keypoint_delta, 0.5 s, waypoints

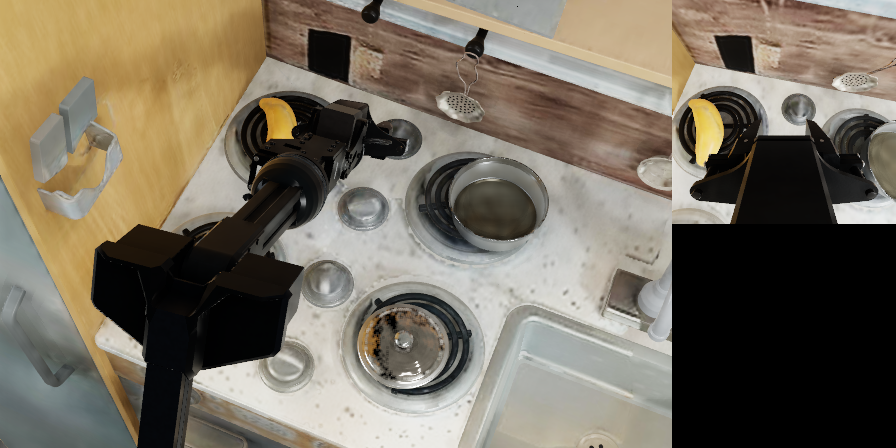R 22 777 567, 21 70 68, 97 -6 -24, 39. Camera 864, 0 86 52, 100 0 0

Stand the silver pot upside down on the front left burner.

R565549455564419542540416528
